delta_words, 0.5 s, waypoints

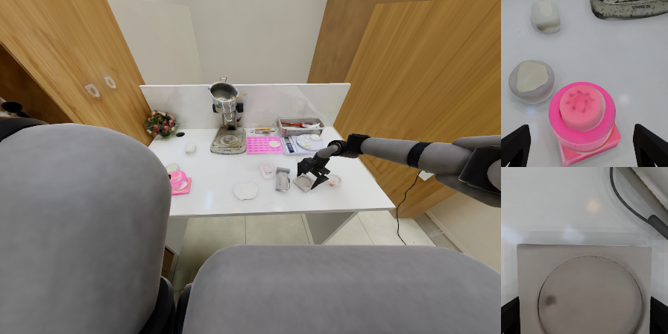R 244 516 416, -31 93 -21, -55 0 83, 77. L -309 390 335, 17 50 85, 98 0 -20, 66. Base. Camera 534, 0 72 70, 100 0 0

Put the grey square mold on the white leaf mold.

R left 18 up 54 near 3 cw 1 close 40 L right 0 tipaway 0 open 2 B500500500
